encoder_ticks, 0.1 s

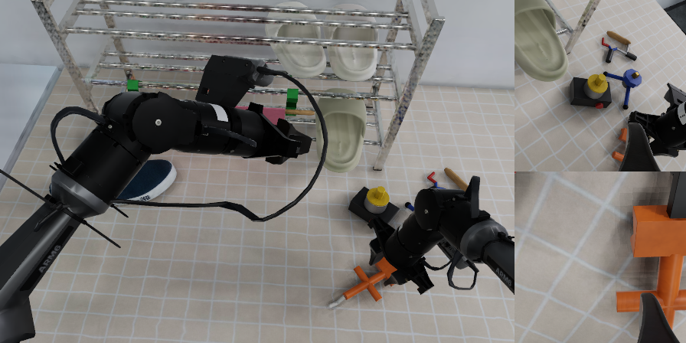R joints 11 102 -65 8 59 65, 306 -202 58, -5 13 -99, -84 -55 -4, 37. L joints -31 94 -103 -30 55 6, 363 -7 348, 41 -71 -58, -60 -69 41, 37. Camera 10 11 764, 58 5 -81, 8 -100 0
2178,3206,1310,2143,2714,2791,37,1693,3120,877,1711,2669,2121,37

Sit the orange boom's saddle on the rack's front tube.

2173,3239,1325,2164,2682,2764,37,1693,3120,877,1711,2669,2121,38
